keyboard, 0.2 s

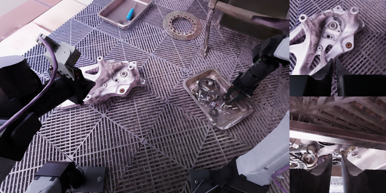R 343 537 246, -13 98 -13, 68 -1 -73, 15. L -173 372 233, 44 42 79, 88 -1 -48, 5. Camera 565, -1 90 44, 100 1 0

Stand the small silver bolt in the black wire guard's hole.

R> f4 k1 x1 L> x1
